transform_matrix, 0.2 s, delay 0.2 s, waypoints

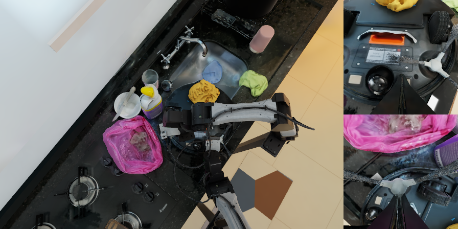R 377 59 273, 18 23 -96, 80 -60 1, 6. L 244 18 226, 44 -57 -69, -80 -61 -1, 0. Camera 297 198 1135, 16 -21 -96, -79 -61 0
right matrix: 0.575 0.798 0.181 0.377 0.765 -0.603 0.228 0.059 0.291 0.008 -0.957 0.273; gripper: 0.006
left matrix: 0.413 -0.796 0.442 0.244 -0.555 -0.605 -0.571 0.018 0.722 -0.010 -0.692 0.226; gripper: 0.000

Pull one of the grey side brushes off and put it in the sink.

right matrix: 0.578 0.796 0.183 0.374 0.764 -0.606 0.223 0.009 0.288 0.011 -0.958 0.276; gripper: 0.000
left matrix: 0.465 -0.796 0.388 0.232 -0.599 -0.605 -0.524 0.031 0.652 0.011 -0.758 0.202
